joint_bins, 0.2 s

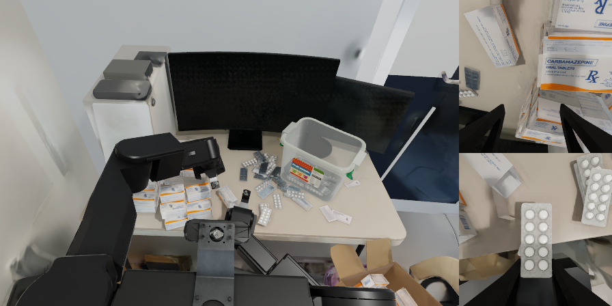R joints -23 4 46 -89 -10 -58 80, 437 -47 65, 42 0 -91, -18 -98 -8, 33. L joints 81 -6 -106 52 -45 -58 31, 605 75 139, 25 3 -97, -34 94 -5, 64. Camera -124 -22 945, 73 2 -69, 4 -100 1

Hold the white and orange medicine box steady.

127 146 120 109 101 154 127 71 128 128 128 128 128 128 128 161
